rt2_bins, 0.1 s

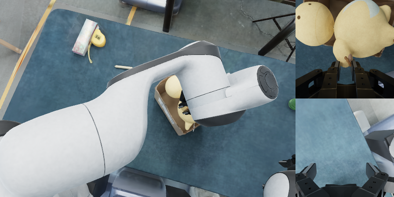R 278 -414 305, -4 -3 -100, -87 49 2, 85. L 426 -112 270, -5 32 -95, -60 -77 -23, 18. Camera 261 -17 943, 24 6 -97, 24 -97 0

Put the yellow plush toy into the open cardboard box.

0 128 128 128 128 128 128 0 127 128 114 129 128 127 255
